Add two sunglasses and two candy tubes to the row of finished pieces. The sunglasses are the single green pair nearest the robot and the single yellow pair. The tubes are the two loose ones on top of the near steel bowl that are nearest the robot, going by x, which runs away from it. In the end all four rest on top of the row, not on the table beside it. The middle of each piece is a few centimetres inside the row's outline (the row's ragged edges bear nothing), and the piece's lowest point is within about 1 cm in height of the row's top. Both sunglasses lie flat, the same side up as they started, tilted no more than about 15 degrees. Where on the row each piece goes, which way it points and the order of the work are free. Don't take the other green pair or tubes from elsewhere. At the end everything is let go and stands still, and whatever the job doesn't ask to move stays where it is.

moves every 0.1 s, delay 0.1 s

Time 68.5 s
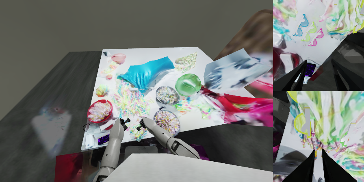C553 R513765309500600500435500576019e566652234 L452747300500600500564500423063e452654198 E500553

R520461498
R522463499
R520470499
R517476499
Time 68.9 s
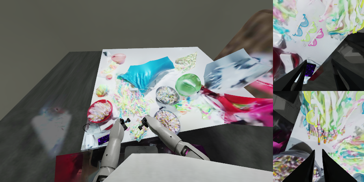C553 R519751309500600500435500576019e576652229 L452747300500600500564500423063e452654198 E500553

R510488499
R505497498
R503500499
hold
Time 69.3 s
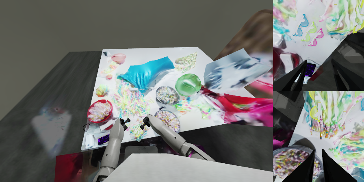C553 R522746309500600500435500576019e581651227 L452747300500600500564500423063e452654198 E500553

hold
hold
hold
hold
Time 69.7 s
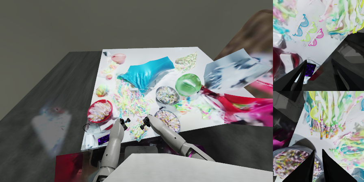C553 R523747309500600500435500576019e581651227 L452747300500600500564500423063e452654198 E500553

hold
hold
hold
hold
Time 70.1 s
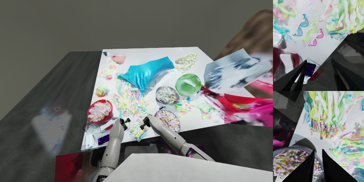C553 R523747309500600500435500576019e581651227 L452747300500600500564500423063e452654198 E500553

hold
hold
hold
hold
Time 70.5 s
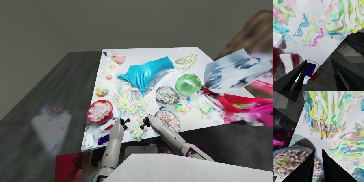C553 R523747309500600500435500576019e581652227 L452747300500600500564500423063e452654198 E500553

done
